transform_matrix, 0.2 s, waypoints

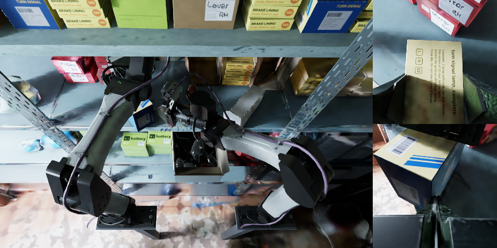R 309 141 65, 43 89 -12, 90 -44 0, 0. L 376 247 100, 68 53 -51, 61 -79 0, 72. Camera -119 41 679, 52 -1 -85, 0 -100 1
right matrix: 0.049 0.900 0.434 0.309 0.106 -0.436 0.893 0.141 0.993 0.003 -0.117 0.065; gripper: 0.000
left matrix: 0.398 0.614 0.681 0.376 0.312 -0.789 0.529 0.247 0.863 0.002 -0.505 0.100; gripper: 0.072

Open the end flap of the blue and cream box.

right matrix: 0.056 0.934 0.352 0.274 0.112 -0.356 0.928 0.143 0.992 -0.013 -0.125 0.053
left matrix: 0.434 0.599 0.673 0.375 0.310 -0.801 0.512 0.240 0.846 -0.013 -0.533 0.088; gripper: 0.032
